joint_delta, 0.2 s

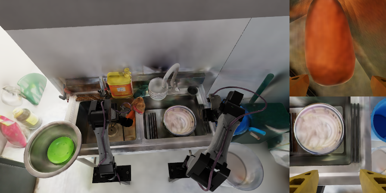R joints -36 71 70 -69 -14 -33, 233 -328 387, 41 1 -91, 1 -100 -1, 49. L joints 2 134 56 3 28 28, 371 146 54, 24 -46 -86, -53 -80 28, 70. Camera -101 11 1140, 53 0 -85, -5 -100 -2

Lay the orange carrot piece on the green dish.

R500500500500500500501 L492516520524482480501
